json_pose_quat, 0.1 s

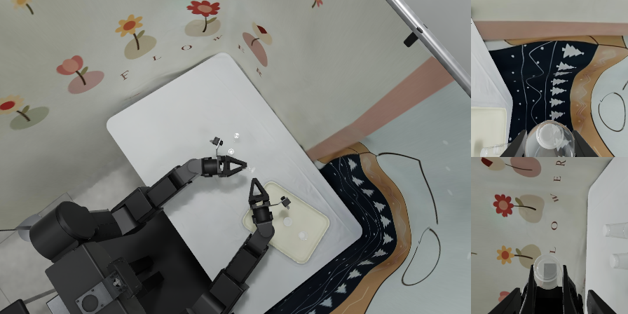R 519 21 146, 41 91 -1, 0 -1 -100, 49. L 522 91 151, 84 -55 1, -1 0 100, 32. Camera 389 -47 1421, 10 14 -99, 81 -59 0
{"right": {"position": [0.519, 0.021, 0.146], "rotation": [0.688, -0.695, 0.147, -0.147], "gripper": 0.049}, "left": {"position": [0.522, 0.091, 0.151], "rotation": [0.624, 0.620, 0.335, 0.337], "gripper": 0.032}}

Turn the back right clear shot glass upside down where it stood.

{"right": {"position": [0.529, 0.037, 0.151], "rotation": [0.689, -0.694, 0.141, -0.151], "gripper": 0.050}, "left": {"gripper": 0.027}}
